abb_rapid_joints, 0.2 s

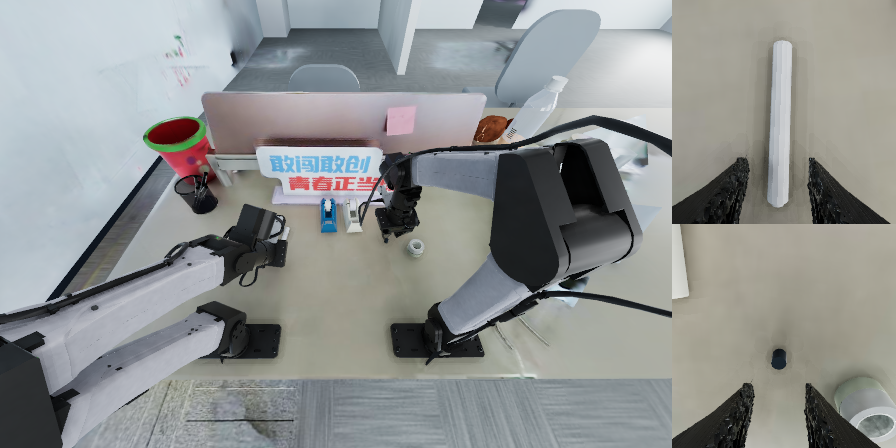R joints 15 95 60 -54 0 6, 269 -159 49, 0 0 -100, 14 -99 0, 36. L joints -19 58 19 -20 -7 -10, 226 168 33, 51 -7 -86, -14 -99 -1, 41. Camera -61 2 567, 58 0 -81, 0 -100 0
T_ROB_R: MoveAbsJ [14.6,95.5,59.7,-54.1,-0.3,5.9], vmax, fine, tool0;
T_ROB_R: g_MoveTo 35.6;
T_ROB_L: MoveAbsJ [-19.2,58.0,19.5,-20.5,-6.7,-10.4], vmax, fine, tool0;
T_ROB_L: g_MoveTo 40.9;

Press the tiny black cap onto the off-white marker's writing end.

T_ROB_R: MoveAbsJ [15.4,96.9,58.3,-51.8,-0.2,7.1], vmax, fine, tool0;
T_ROB_R: g_MoveTo 34.7;
T_ROB_L: g_MoveTo 40.4;
